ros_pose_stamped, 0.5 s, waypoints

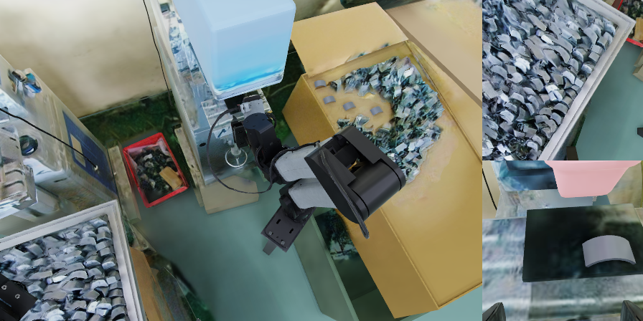R 264 -352 50, 74 -51 -45, -57 -82 0, 59. L 271 272 296, 44 0 -90, 1 -100 0, 98. Camera 0 22 808, 23 -32 -92, -79 -61 1
right_pose: {position: {x: 0.2640, y: -0.3518, z: 0.0498}, orientation: {x: 0.812, y: -0.254, z: 0.503, w: 0.154}}
right_gripper: {position: 0.0591}
left_pose: {position: {x: 0.2705, y: 0.2715, z: 0.2963}, orientation: {x: 0.974, y: 0.003, z: 0.226, w: 0.000}}
left_gripper: {position: 0.0982}

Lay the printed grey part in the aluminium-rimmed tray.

right_pose: {position: {x: 0.2647, y: -0.3939, z: 0.0501}, orientation: {x: 0.814, y: -0.224, z: 0.517, w: 0.143}}
right_gripper: {position: 0.0578}
